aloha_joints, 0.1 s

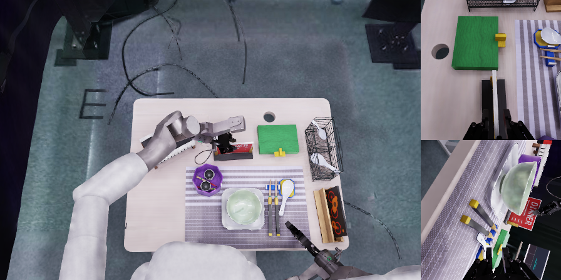R joints 39 81 -130 -98 -39 25 -53, 209 -298 67, 73 52 -44, 24 40 88, 15. L joints -59 9 80 -54 -28 24 -44, 492 -113 105, 4 -64 -76, -100 -7 0, 23. Camera 74 -17 1281, 35 -1 -94, -1 -100 1
[-1.031, 0.153, 1.397, -0.934, -0.490, 0.411, -0.764, 0.32, 0.688, 1.409, -2.273, -1.719, -0.688, 0.439, -0.931, 0.21]

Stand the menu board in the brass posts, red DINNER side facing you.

[-1.037, 0.183, 1.391, -0.975, -0.493, 0.429, -0.770, 0.34, 0.688, 1.409, -2.273, -1.719, -0.688, 0.439, -0.931, 0.22]
